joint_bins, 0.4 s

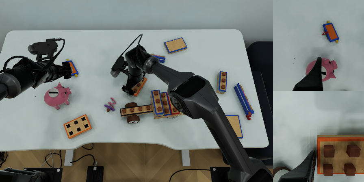R joints 37 153 -120 1 60 -24, 399 2 15, -1 -1 -100, 87 -49 0, 99. L joints -8 92 -46 32 21 -45, 365 290 192, 52 10 -85, 15 -99 -2, 78. Camera -3 6 854, 40 -1 -92, 0 -100 1

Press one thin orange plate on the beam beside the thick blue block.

128 129 125 128 131 128 139 128 128 128 128 128 128 198
